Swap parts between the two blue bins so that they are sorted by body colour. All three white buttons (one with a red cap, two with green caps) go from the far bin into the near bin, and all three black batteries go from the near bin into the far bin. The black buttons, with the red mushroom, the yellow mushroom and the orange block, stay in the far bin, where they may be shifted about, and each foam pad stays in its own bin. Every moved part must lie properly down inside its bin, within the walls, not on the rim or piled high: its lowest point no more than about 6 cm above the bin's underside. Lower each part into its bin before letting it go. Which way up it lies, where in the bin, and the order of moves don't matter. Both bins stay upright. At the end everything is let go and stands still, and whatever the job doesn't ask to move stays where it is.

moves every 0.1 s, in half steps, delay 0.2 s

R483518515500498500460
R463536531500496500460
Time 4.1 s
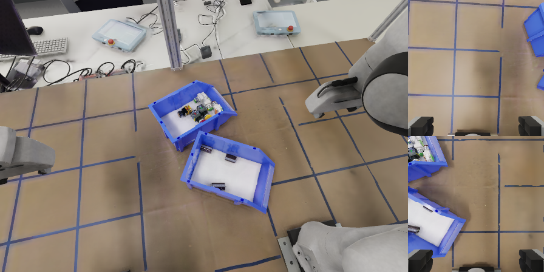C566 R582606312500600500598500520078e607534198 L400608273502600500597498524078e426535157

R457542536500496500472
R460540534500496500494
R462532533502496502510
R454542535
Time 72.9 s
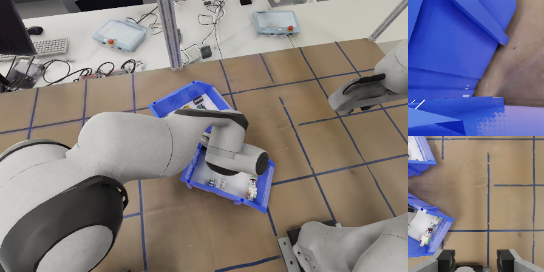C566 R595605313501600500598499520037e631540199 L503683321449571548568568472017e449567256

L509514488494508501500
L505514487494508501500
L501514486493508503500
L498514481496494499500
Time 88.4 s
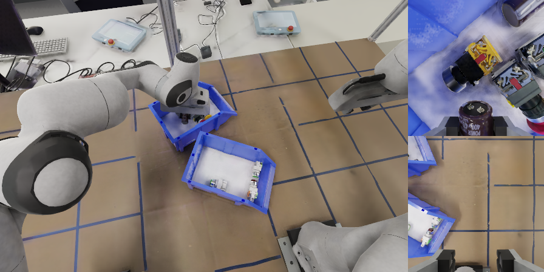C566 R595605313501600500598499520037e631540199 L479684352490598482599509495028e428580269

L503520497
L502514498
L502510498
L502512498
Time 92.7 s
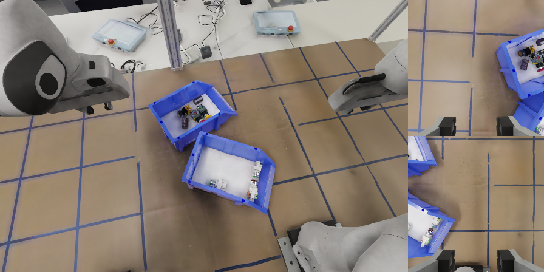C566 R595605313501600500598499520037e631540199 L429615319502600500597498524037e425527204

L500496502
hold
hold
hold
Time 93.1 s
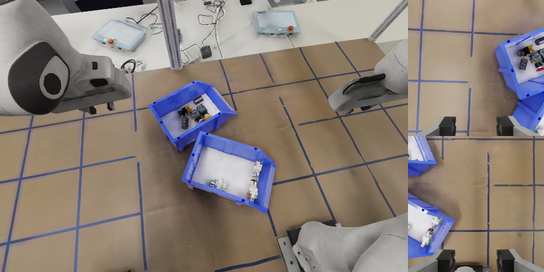C566 R595605313501600500598499520037e631540199 L430615320503600501597497524037e425528205

hold
hold
hold
hold
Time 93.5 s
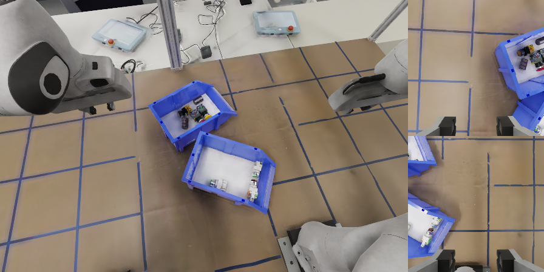C566 R595605313501600500598499520037e631540199 L430615320502600501597498524037e425528205

hold
hold
hold
hold
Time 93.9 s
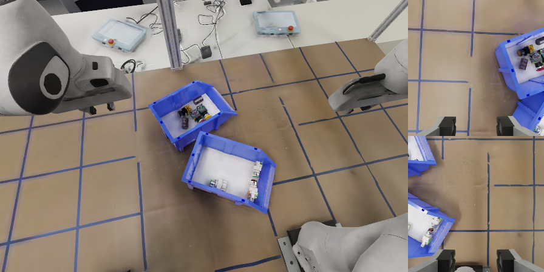C566 R595605313501600500598499520037e631540199 L430615320502600501597498524037e425528205

hold
hold
hold
hold
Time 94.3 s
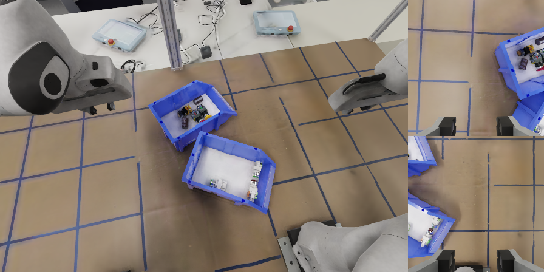C566 R595605313501600500598499520037e631540199 L430615320502600501597498524037e425528205

done
